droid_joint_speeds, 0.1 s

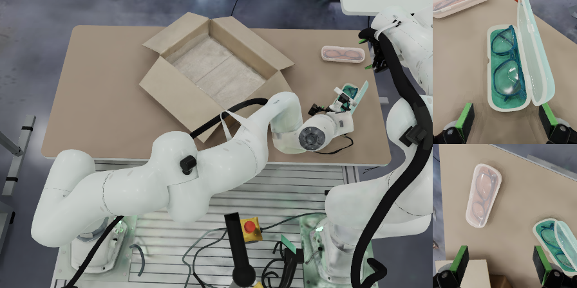R joints -5 -4 -8 -130 31 139 39, 572 -481 132, 34 26 -90, -87 -26 -41, 87. L joints 86 -61 -139 -76 3 168 -50, 394 -393 17, 63 -43 -65, -57 -82 0, 87. Camera -266 0 1111, 44 2 -90, 4 -100 0

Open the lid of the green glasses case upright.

[0.08, 0.44, 0.08, 0.53, -0.58, -0.21, 1.27, 0.00, -0.08, 0.08, 0.04, -0.13, 0.00, 0.01, 0.00, 0.00]
